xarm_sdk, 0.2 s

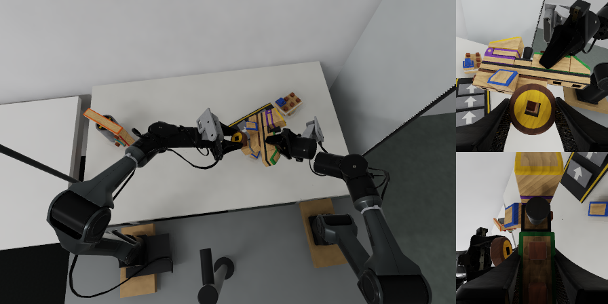R 243 -152 214, 45 73 -52, -27 -44 -86, 31. L 261 -41 230, 5 -91 -41, -95 -17 25, 51. Camera -46 -5 908, 37 -2 -93, -9 -100 -2
right.set_servo_cartesian([243.3, -151.9, 214.4, -121.0, 0.1, -31.7])
right.set_gripper_position(283)
left.set_servo_cartesian([261.5, -41.4, 229.7, 148.6, -61.6, -51.9])
left.set_gripper_position(460)

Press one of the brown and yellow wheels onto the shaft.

right.set_servo_cartesian([243.3, -151.9, 214.4, -121.0, 0.1, -31.8])
right.set_gripper_position(0)
left.set_servo_cartesian([260.6, -44.1, 219.2, 148.3, -61.2, -51.3])
left.set_gripper_position(82)
